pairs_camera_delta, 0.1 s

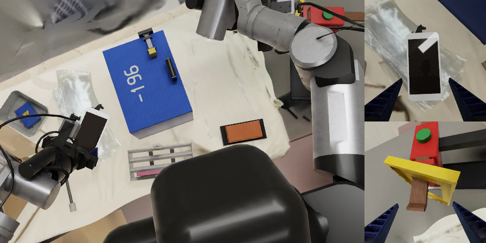R 263 -278 1034, 70 -12 70, 8 99 9, 103. L -291 62 1088, 19 -31 93, 92 39 -6, 88. Camera 1110, 0 -17 -99

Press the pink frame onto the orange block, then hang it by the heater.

R: position x=-29 y=+1 z=-11 rotation rx=-0.4 ry=-1.0 rz=-0.8 grip=+1 | L: position x=+20 y=+9 z=-12 rotation rx=-0.4 ry=+1.6 rz=+6.2 grip=-10
